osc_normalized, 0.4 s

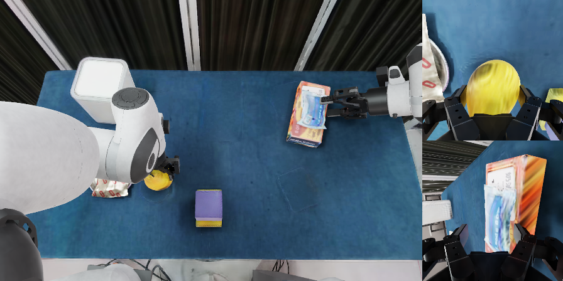R 550 -292 91, 11 81 -57, -7 -57 -82, 65. L 308 182 58, -21 -2 -98, 9 -100 0, 68. Camera 112 12 865, 36 3 -93, 9 -100 0

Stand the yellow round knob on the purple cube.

[-0.025, -0.183, 0.228, -0.003, -0.005, 0.010, -0.99, -0.033, -0.065, 0.372, 0.000, 0.000, 0.000, 0.34]
